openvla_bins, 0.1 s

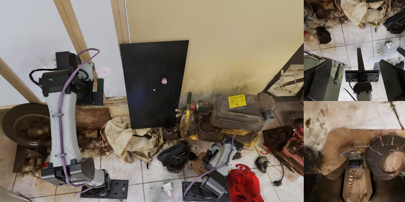R 414 432 1315, 23 -5 97, 93 32 -21, 26. L -248 6 718, 2 9 100, 100 4 -3, 87. Camera 1379, 0 -56 -83

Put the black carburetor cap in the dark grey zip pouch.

126 122 114 128 128 128 0 128 128 128 128 128 128 255
